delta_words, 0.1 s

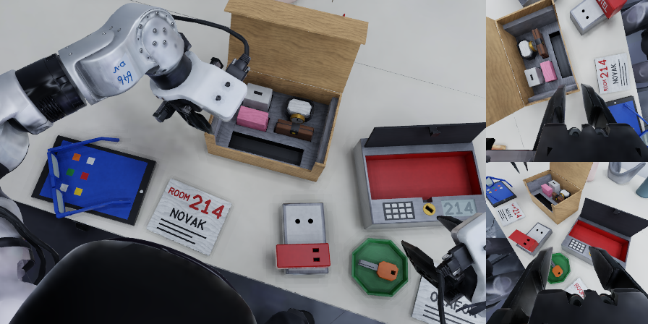R 224 541 82, -42 62 66, 85 1 52, 52. L -38 554 237, 40 90 -20, -53 4 -85, 21. Camera 669, 0 95 31, 100 0 0

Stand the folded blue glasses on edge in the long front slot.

R right 0 open 1 L left 32 down 1 near 12 tipaway 1 cw 7 tipleft 2 close 1
